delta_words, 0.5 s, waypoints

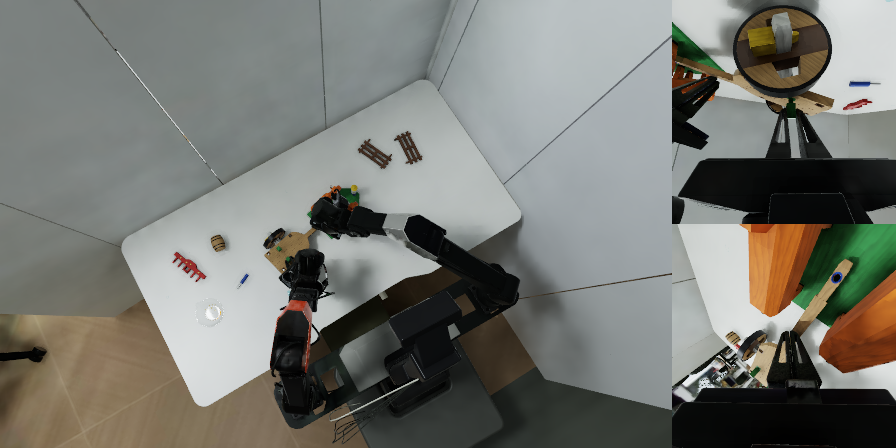R -67 1412 313, -53 84 13, 77 54 -34, 0. L -140 1366 199, -40 76 52, -71 10 -69, 11. Camera 1462, 0 98 22, 100 0 0

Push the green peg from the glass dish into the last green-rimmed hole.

L down 5 tipaway 0 close 11
